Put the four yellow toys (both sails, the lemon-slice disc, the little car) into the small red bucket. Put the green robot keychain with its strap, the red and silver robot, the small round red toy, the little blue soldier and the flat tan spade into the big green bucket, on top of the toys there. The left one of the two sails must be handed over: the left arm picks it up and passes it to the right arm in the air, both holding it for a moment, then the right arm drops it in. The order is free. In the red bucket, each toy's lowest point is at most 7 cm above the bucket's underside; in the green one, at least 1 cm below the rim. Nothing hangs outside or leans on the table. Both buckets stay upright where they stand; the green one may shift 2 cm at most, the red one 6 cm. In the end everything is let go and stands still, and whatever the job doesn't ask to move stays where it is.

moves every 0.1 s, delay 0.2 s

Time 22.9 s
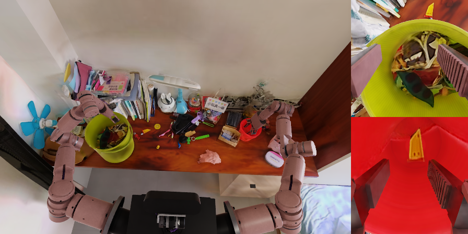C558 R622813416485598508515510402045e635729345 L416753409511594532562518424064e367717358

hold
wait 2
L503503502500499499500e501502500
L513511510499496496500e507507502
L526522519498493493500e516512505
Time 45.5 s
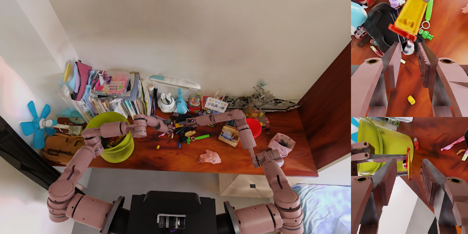C558 R510774406413549509549584521029e606751341 L498780403546584530544508410020e399725363

hold
hold
R500500500500500500471
R500500500500500500471
R500500500500500500482
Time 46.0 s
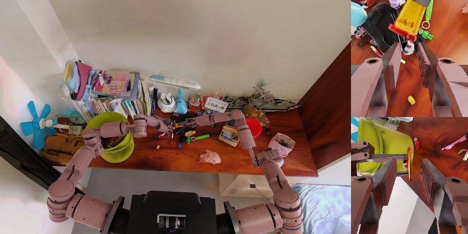C558 R509774406413549509549584521024e605751341 L498780403546584530544508410020e399725363

hold
hold
hold
hold
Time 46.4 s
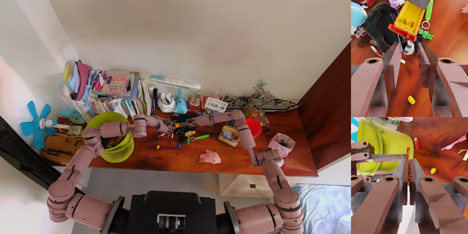C558 R509774406413549509549584521002e605751341 L498780403546584530544508410020e399725363

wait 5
R500500500500500500507 L500499500500500500518
L499499500500500500518
L500500500500500499514e502511497
Le502511497
hold
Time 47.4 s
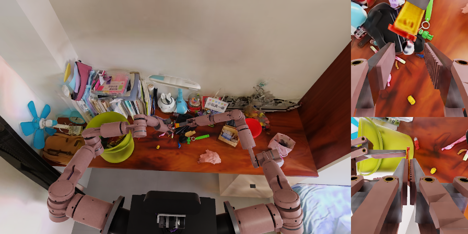C558 R509774406413549509549584521002e605751341 L498780404546584530544508411036e399725363

hold
hold
hold
hold
